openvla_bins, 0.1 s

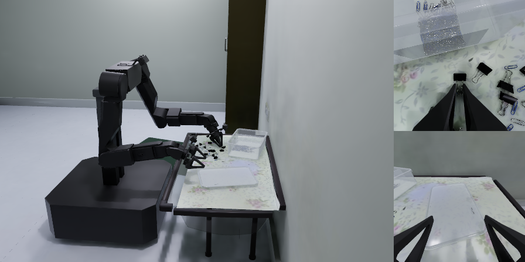R 31 150 1700, 92 38 3, -10 33 -94, 99. L 145 86 2138, 43 90 1, -57 28 -77, 14. Camera 828, 0 -94 -34

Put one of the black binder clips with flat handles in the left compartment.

128 128 128 128 128 128 253 128 128 128 128 128 127 17
